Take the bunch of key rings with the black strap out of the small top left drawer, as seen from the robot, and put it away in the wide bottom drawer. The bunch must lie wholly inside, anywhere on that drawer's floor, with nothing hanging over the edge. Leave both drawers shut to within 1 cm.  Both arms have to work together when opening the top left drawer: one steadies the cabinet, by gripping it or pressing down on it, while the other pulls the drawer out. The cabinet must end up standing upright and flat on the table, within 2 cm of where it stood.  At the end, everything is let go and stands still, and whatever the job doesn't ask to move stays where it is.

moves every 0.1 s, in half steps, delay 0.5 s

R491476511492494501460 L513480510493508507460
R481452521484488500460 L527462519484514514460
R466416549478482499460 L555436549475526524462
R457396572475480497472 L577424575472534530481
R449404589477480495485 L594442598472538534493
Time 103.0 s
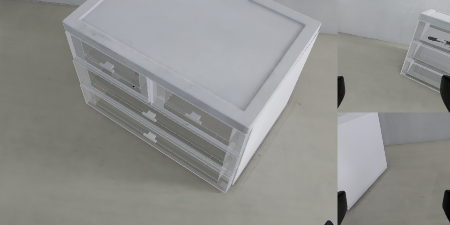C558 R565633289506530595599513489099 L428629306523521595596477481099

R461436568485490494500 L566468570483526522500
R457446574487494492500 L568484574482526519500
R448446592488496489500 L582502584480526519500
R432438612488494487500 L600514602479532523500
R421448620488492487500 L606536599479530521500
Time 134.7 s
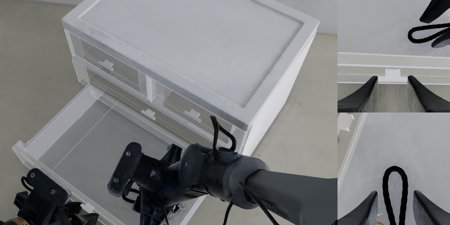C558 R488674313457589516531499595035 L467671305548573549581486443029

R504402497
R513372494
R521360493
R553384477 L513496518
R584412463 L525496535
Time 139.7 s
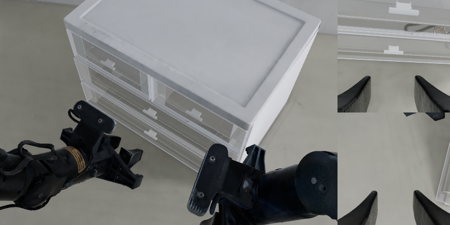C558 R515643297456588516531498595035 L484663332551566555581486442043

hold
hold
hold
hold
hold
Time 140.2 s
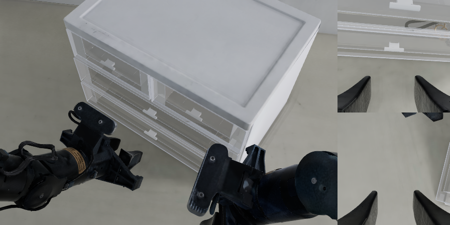C558 R515643297456588516531498595035 L484664332550567554581486443043

hold
hold
hold
hold
hold
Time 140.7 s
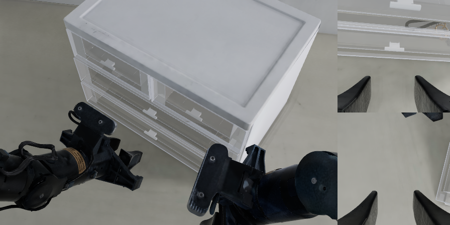C558 R515643297456588516531498595035 L484664332550567554581486443043

hold
hold
hold
hold
hold
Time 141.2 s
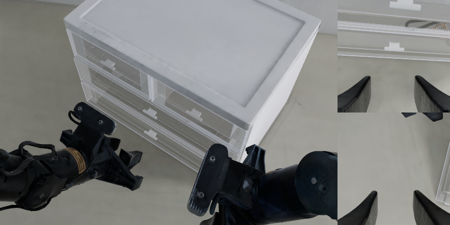C558 R515643297456588516531498595035 L484664332550567554581486443043

done
